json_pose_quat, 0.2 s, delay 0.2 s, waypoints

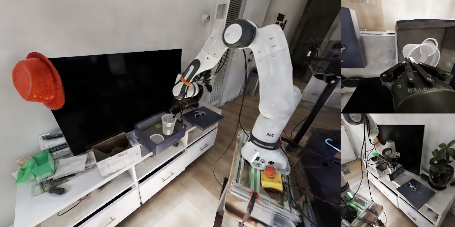R 567 -117 154, 12 8 -99, 29 95 11, 3. Camera 147 682 742, 42 -74 -53, -86 -51 3
{"arm": {"position": [0.567, -0.117, 0.154], "rotation": [0.055, 0.149, 0.986, 0.048], "gripper": 0.003}}

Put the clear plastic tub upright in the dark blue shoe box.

{"arm": {"position": [0.569, -0.117, 0.153], "rotation": [0.064, 0.141, 0.987, 0.051], "gripper": 0.000}}
